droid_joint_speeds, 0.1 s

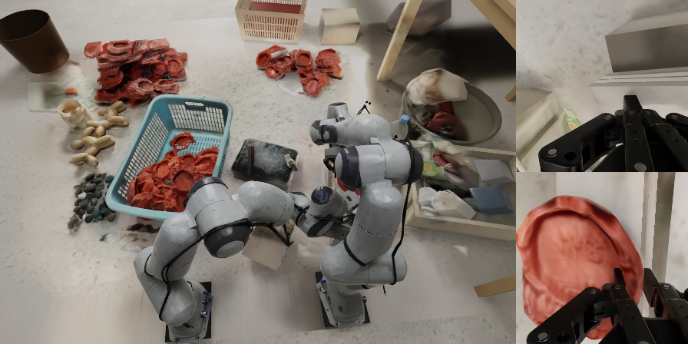R joints -5 23 -2 -115 -9 110 10, 467 -394 107, -47 -11 -88, 16 97 -21, 24. L joints -56 29 -17 -116 -12 173 -33, 216 -379 139, 1 -51 -86, 42 78 -46, 0. Camera -189 11 1248, 53 -2 -85, -8 -100 -3

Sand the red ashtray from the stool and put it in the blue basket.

[0.01, -0.22, 0.00, -0.29, 0.00, 0.07, 0.02, 1.00, 0.00, 0.00, 0.00, 0.00, 0.00, 0.00, 0.00, 1.00]
